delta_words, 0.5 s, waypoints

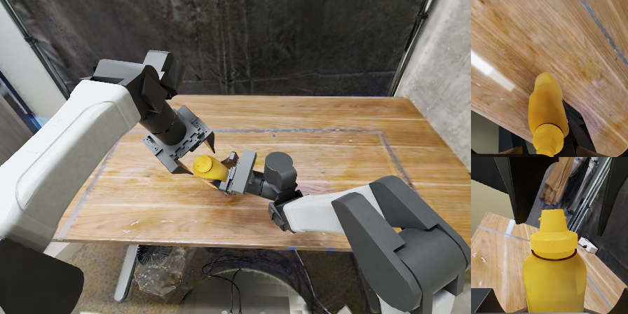R -65 496 409, -93 2 36, 32 -44 84, 43. L -82 391 363, 16 90 40, 71 -39 58, 66. Camera 622, -1 72 69, 100 1 0

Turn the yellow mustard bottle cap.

R right 0 close 23 L down 15 away 7 tipnear 1 open 1
